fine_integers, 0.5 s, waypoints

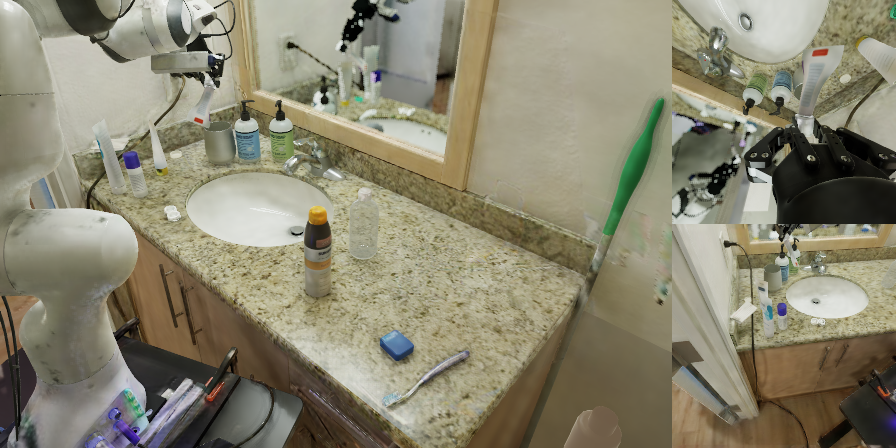R 730 219 254, 54 5 -84, -22 97 -8, 30. Camera -312 -538 650, 77 30 -56, 36 -93 0
72974,21945,25440,-3166,25546,-227,3016

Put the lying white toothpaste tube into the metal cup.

76064,24767,24680,-2975,24956,-229,34
